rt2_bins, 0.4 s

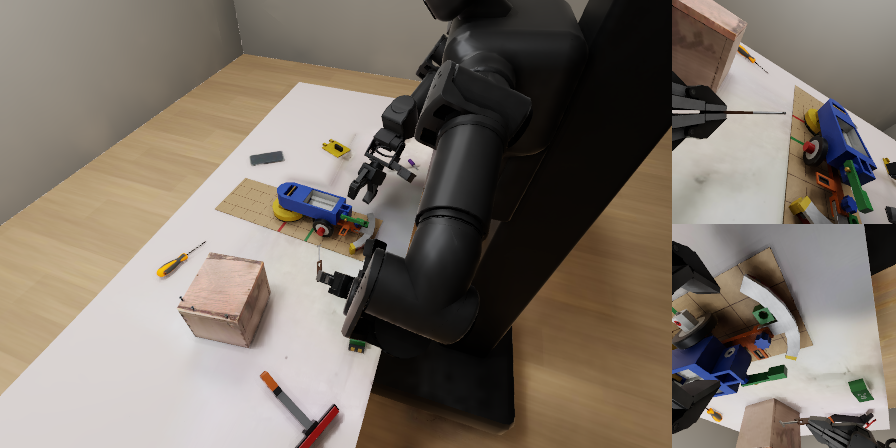R 239 -51 95, 28 61 -74, 35 65 67, 91. L 247 263 101, 79 -39 -47, -61 -42 -68, 3. Camera 57 743 851, 21 -65 -73, -95 -31 0

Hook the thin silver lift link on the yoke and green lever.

0 139 122 128 148 176 101 35 134 113 134 156 93 88 255
